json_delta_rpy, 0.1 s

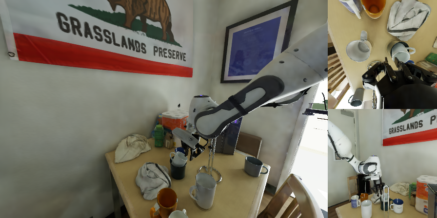R 658 80 167, 14 -2 -99, 99 0 14, 31. Camera 344 507 544, 77 -60 -21, -61 -79 1

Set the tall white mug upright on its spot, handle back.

{"arm": {"position": {"x": -9.5, "y": 3.3, "z": -2.2}, "rotation": {"roll": 0.1, "pitch": 1.1, "yaw": 0.5}, "grip": 0.35}}
